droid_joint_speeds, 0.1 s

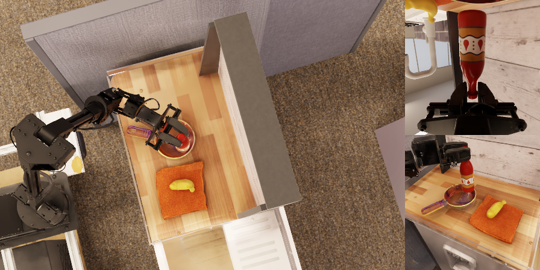R joints 39 17 39 -96 84 147, 317 63 143, 72 -69 0, 69 72 -2, 16. Camera 316 -136 1488, 3 14 -99, 97 -24 0

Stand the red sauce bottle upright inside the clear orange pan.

[0.05, 0.02, 0.02, 0.03, 0.02, 0.04, 1.00]
